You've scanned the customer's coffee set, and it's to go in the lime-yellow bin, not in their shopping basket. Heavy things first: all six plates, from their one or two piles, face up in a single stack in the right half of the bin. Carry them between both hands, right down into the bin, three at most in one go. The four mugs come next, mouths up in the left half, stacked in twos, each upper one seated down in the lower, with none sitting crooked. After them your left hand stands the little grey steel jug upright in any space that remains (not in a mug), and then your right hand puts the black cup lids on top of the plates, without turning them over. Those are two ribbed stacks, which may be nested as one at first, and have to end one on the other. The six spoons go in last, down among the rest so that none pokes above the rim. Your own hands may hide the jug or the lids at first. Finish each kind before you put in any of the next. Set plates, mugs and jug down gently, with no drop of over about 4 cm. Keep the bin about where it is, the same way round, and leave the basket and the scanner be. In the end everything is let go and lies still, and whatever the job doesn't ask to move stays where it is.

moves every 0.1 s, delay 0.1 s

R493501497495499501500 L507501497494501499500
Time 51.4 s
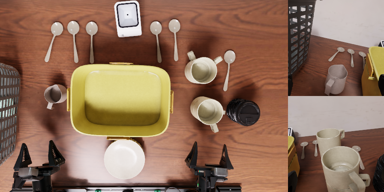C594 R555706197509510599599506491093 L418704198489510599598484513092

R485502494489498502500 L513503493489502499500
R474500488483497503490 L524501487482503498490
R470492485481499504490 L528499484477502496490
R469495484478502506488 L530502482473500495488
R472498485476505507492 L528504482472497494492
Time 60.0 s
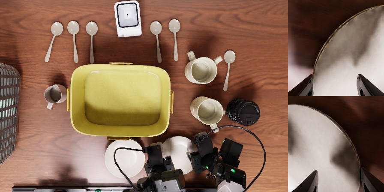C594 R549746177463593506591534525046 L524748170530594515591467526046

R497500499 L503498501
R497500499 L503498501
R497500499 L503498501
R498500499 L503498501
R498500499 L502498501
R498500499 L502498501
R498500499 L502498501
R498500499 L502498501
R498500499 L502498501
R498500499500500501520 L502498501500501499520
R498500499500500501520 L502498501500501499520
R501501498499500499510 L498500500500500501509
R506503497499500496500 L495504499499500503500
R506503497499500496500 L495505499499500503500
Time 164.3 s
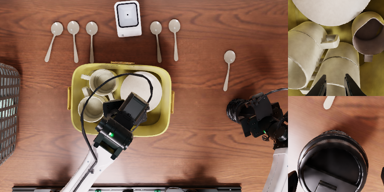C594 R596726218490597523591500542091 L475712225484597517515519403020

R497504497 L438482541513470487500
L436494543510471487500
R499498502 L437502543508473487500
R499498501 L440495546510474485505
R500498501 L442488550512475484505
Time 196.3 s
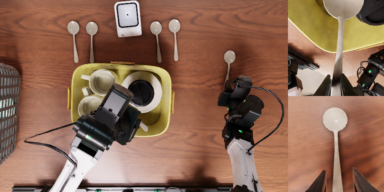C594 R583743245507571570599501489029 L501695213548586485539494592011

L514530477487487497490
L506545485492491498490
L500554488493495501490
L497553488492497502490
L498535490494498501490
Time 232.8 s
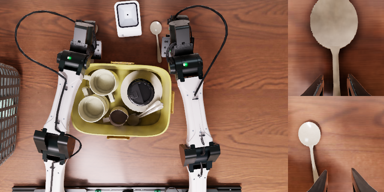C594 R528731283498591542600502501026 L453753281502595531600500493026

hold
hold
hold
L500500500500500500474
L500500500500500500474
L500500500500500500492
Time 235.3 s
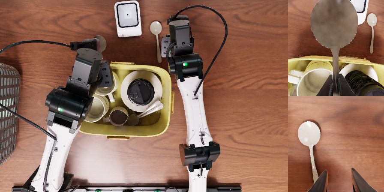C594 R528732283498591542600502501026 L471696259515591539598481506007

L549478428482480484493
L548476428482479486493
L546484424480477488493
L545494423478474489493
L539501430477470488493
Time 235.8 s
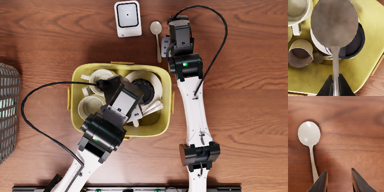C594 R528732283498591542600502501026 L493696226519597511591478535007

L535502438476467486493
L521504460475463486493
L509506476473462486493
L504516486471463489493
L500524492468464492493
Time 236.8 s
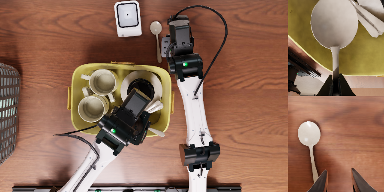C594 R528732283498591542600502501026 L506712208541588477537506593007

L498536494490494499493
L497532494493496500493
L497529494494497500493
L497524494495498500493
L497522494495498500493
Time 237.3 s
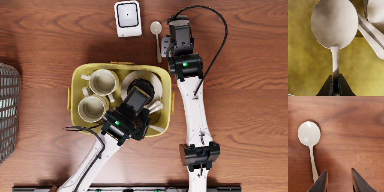C594 R528732283498591542600502501026 L506723208543587475532511594007

L497516494495499500493
L497512493495499500493
L497508494496499500493
L497507494496499499493
L497506494496499499493
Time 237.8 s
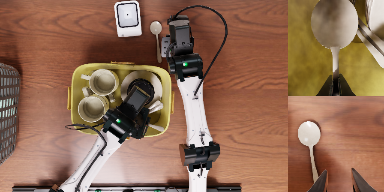C594 R528732283498591542600502501026 L506727208542587474532512594007

L498506494496499499493
L498503496497499499493
hold
hold
hold
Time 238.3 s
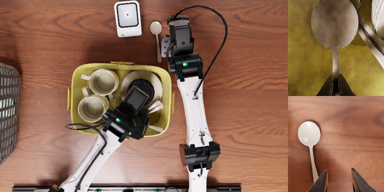C594 R528732283498591542600502501026 L506728206543586472532514594007

hold
hold
hold
hold
R484490500502497500500 L500499500500500500515
R467481500504494501500 L500499500500500500515
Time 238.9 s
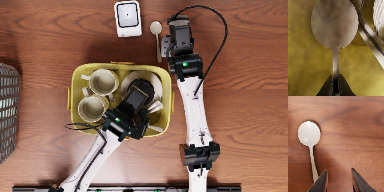C594 R528731283498591542600502501026 L506729206543586472531515594008

R459487499504493501500 L502475503503500498512
R455500496502492501500 L505451506506500496500
R472524490495495499500 L505432507515508496500
R491543486490498498500 L505421507523516496500
R502553485487500497500 L486436504527523498500
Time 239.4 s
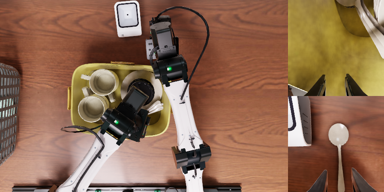C594 R514729282493589544599503510026 L505719206542586472533515593021

R508557483486501497500 L471456503528528501500
R507541486490501497500 L459473503529532504500
R506525490493501498500 L453482505529534505500
R505513495497501499500 L446488507529535507507
R504510497 L443489507529536507507
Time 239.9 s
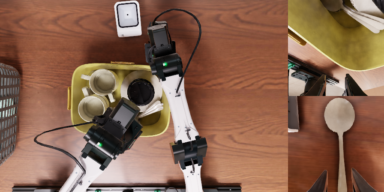C594 R514742278495594534600501510026 L494705205535592484562490578023

R504510497 L442491506528537509506
R504510496 L442492507527538510500
R504509497 L442494507526539512500
R503506498 L442497507524540513500
R503501500 L442497507523540514506
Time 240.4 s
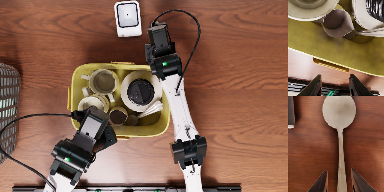C594 R515744277496594533600501510026 L473705204524597499589479541030

R503501500 L441497506521540516506
R502500500 L442497506520540517505
R501498501 L443496506519540518500
L452497505515535516500
L461496504512530514500
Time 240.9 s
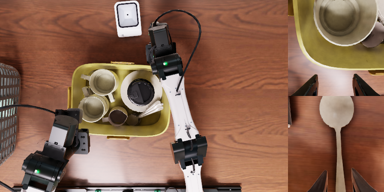C594 R515745277496595532600501509026 L453706205514598511599486499037

L476496504509521510500
L486495504506513507500
L492494504505507505500
L493493505504504504500
L493493504504502503500
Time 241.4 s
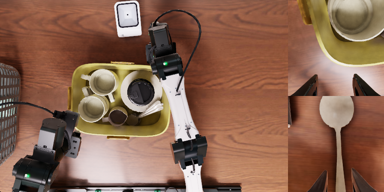C594 R515745277496595532600501509026 L445707205508598516596496474037

L494493504504501503500
L495493504504500502500
L497494504503500501500
L498496503
L500497502
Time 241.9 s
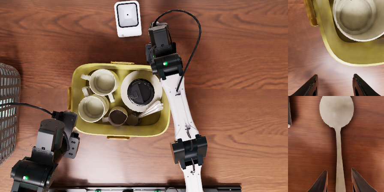C594 R515745277496595532600501509026 L443706206506598518596499472037

L501497502
L501497502
L501497502
L501498502
L501498502
L501498501
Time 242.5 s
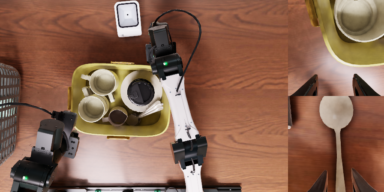C594 R515744277496594533600501509026 L443706206506598519596500472037

hold
hold
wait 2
R502507500498500500500
R504514501497500500500
R503524500497500499500
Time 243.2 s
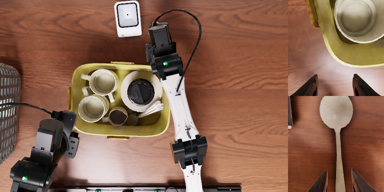C594 R515744277496594533600501509026 L443706206506598519596500472037

R502534496495500499500
R501528495496500499500
R501522495496500499500
R501516495497500500500
R501515495497500500500
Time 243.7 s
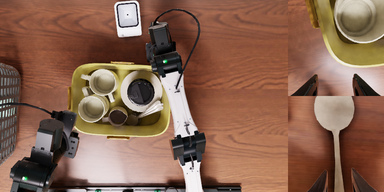C594 R516749278497595531600501509026 L443706206506598519596500472037

R500513495497500500500
R501514494497500500500
R501512495497500500500
R500509496
R500503498
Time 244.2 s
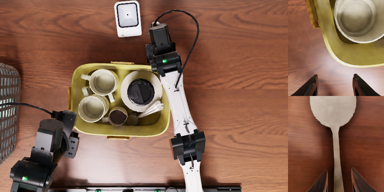C594 R516751277497595530600500509026 L443706206506598519596500472037

hold
hold
hold
hold
R499500500500499500474
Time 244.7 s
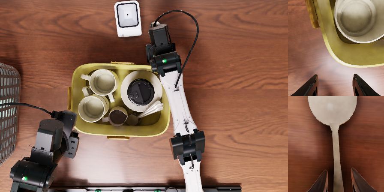C594 R516752277497596529600500508026 L443706206506598519596500472038

R500499500500499500474
R500499500500499500491
R500499500500499500491
R500499500500500500491
R498469508506500501491
R496439515512500502491
R496411523520499503491
R495386531528499504491
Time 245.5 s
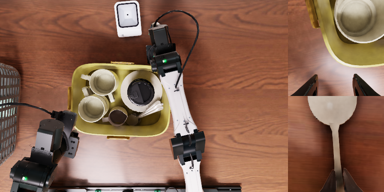C594 R516750276497596529600500508010 L443706206506598519596500472038

R492368526531494502491
R491363514529490499491
R494374500525485493491
R495386489521483489491
R496403471514478483491
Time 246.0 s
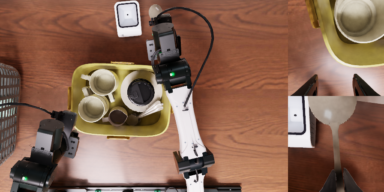C594 R515718282492586551599500515010 L443706206506598519596500472038

R493413459510474479491
R490427448504470476491
R490440442500468475491
R491457442496468476491
R492463444495468477491
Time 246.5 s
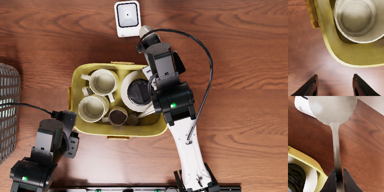C594 R514696262497590544584478550010 L443706206506598519596500472038

R493473441491467479491
R494480440488467480491
R494482439490465483491
R494484438492464485491
R494487437492462487491
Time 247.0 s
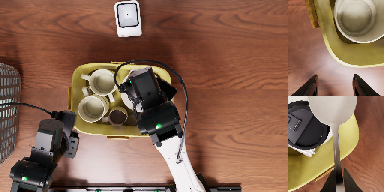C594 R512695239507597522554478581010 L443706206506598519596500472038

R494488439492461488491
R496499447490462489491
R497509455489463489491
R497530471483466489491
R496546485479469490491
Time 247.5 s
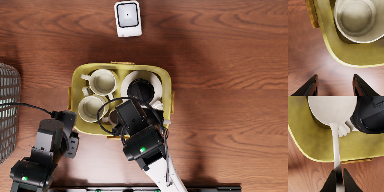C594 R510700215516599505505494600010 L443706206506598519596500472038

R496548496483477492491
R495550499486484494491
R496538500493490498491
R497530500498493500491
R498525499499496500491
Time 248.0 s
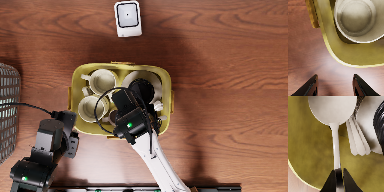C594 R510719213525596491485513598010 L443706206506598519596500472038

R500521498499497500491
R499517499
R499516499
R499509499
R499505499
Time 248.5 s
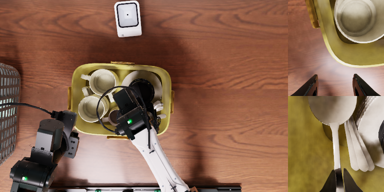C594 R510727213525596491483514598010 L443706206506598519596500472038

R498502500
R498502500
R498502500
R498502500
R498501499
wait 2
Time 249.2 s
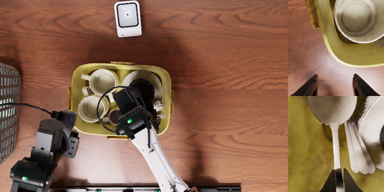C594 R510728213525596491482514597010 L443706206506598519596500472038

hold
R500500500500500500514
R500500500500500500513
R500500500500500500510
hold
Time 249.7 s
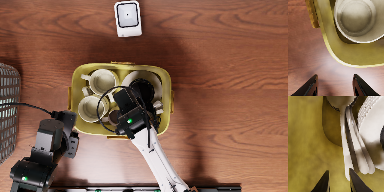C594 R510728213525596491482514597021 L443706206506598519596500472038

hold
hold
R498479503503500501500
R496458507506500503500
R495434508511507506500
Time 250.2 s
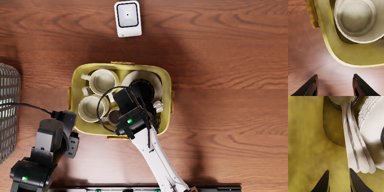C594 R510726213525596490482515597021 L443706206506598519596500472038

R495420507515513508500
R505426499518523508500
R513434495521530509500
R519448491519536509510
R523459490516540509510
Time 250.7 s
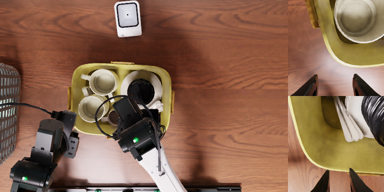C594 R511705213519598500499500600024 L443706206506598519596500472038

R524472488514542510511
R522480487515542512506
R522484486515541514509
R523484484515541514507
R523486484514541515510
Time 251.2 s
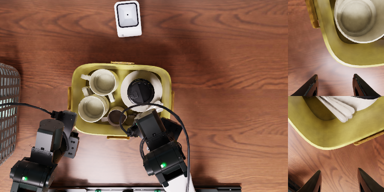C594 R520699208511599510545486588041 L443706206506598519596500472038

R522488485513540516507
R523489485512540517510
R522490485512540518507
R520492486510538519509
R518494486508537519506
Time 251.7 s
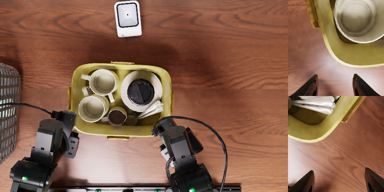C594 R530698203502597523583486555056 L443705206506598519596500472038

R513496489506531517506
R509497491504526514500
R504495494503517510500
R501493496503511507500
R500492498504506505500
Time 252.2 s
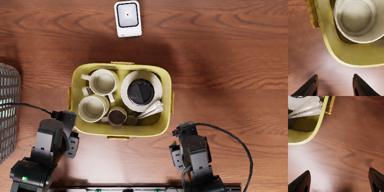C594 R534700200496596526597497526063 L443705206506598519596500472038

R501491499504505504500
R501491499504504503500
R501490499504504503500
R501492499503503502500
R501495500502502501500
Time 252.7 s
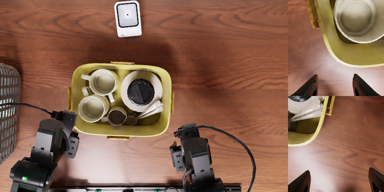C594 R534699199494596528597499523063 L443705206506598519596500472038

R500498501
hold
hold
hold
hold
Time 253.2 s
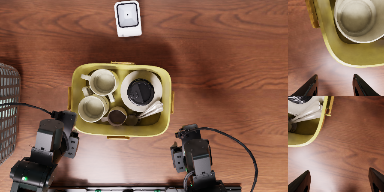C594 R534698199494595530598500521063 L443705206506598519596500472038

hold
hold
hold
hold
hold
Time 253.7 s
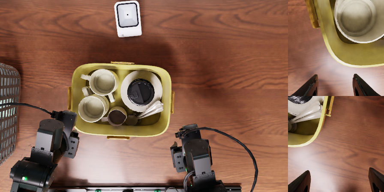C594 R534698199494595530598500521063 L443705206506598519596500472038

hold
hold
hold
hold
hold
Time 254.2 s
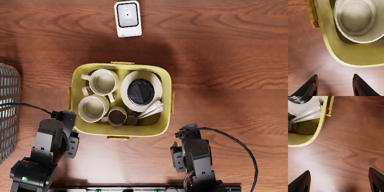C594 R534698199494595530598500521063 L443705206506598519596500472038

done
